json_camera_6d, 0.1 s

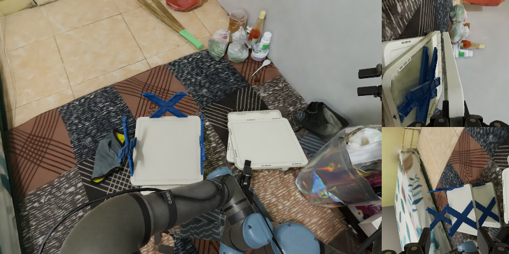R 397 -102 523, -83 2 55, 48 52 70, 57. L 209 140 836, 28 -74 62, -2 -65 -76, 14. Camera 943, 0 -46 -89
{"right": {"position": [0.397, -0.102, 0.523], "rotation": [0.279, -0.852, 0.444, 0.478, 0.524, 0.705], "gripper": 0.057}, "left": {"position": [0.209, 0.140, 0.836], "rotation": [-0.960, -0.201, 0.197, -0.021, -0.647, -0.762], "gripper": 0.014}}

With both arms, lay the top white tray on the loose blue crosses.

{"right": {"position": [0.397, -0.102, 0.523], "rotation": [0.279, -0.852, 0.443, 0.478, 0.523, 0.705], "gripper": 0.057}, "left": {"position": [0.207, 0.150, 0.856], "rotation": [-0.960, -0.201, 0.197, -0.021, -0.648, -0.761], "gripper": 0.000}}
